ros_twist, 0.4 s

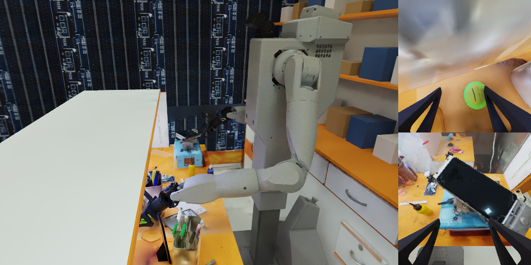R 358 -252 191, 78 -1 -62, 0 -100 0, 89. L 667 297 31, 68 -22 -70, -32 -95 -1, 77. Camera 531 1234 752, -10 -93 -34, -99 11 0

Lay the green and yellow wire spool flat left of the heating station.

right_twist: {linear: {x: 0.000, y: 0.000, z: 0.000}, angular: {x: 0.00, y: 0.00, z: 0.00}}
right_gripper: {position: 0.089}
left_twist: {linear: {x: -0.004, y: -0.009, z: -0.005}, angular: {x: 0.00, y: 0.00, z: 0.00}}
left_gripper: {position: 0.078}
